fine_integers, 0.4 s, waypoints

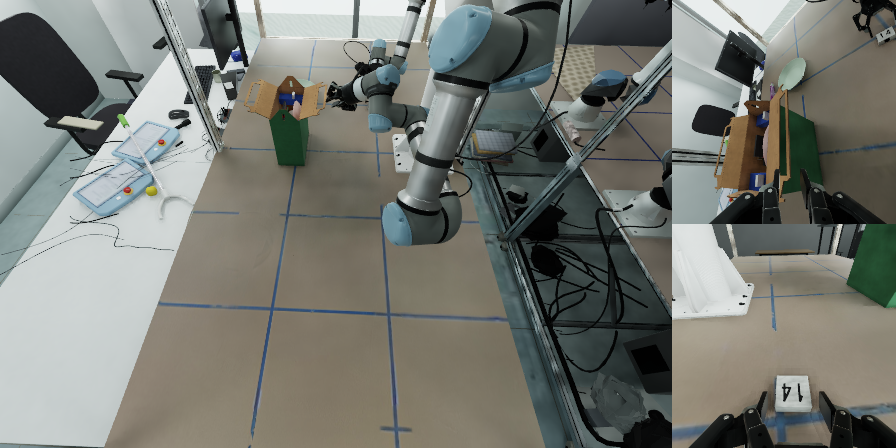R 218 -383 27, 10 76 -64, 99 -13 0, 66. L 430 70 318, 60 -51 -61, -70 2 -71, 29. Camera 388 1115 996, 1 -56 -83, -100 -3 1
21798,-38337,2690,-18250,-16068,-8503,6628,43022,6961,31815,-16401,21061,-12791,2872

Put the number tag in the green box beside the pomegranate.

21922,-37151,1740,-18266,-16055,-8497,2572,43016,6933,31861,-16389,21059,-12809,2893
